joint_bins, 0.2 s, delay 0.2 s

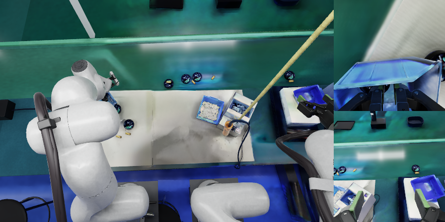R joints 3 -56 -58 -154 -2 155 -53, 351 -542 380, 83 1 -56, 1 -100 -1, 91. L joints 5 26 10 -126 -9 151 81, 530 349 23, -1 0 -100, -84 -54 1, 18. Camera 63 -5 1114, 33 0 -95, -3 -100 -2

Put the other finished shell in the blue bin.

128 128 128 128 128 128 128 255 122 113 129 128 134 113 119 66
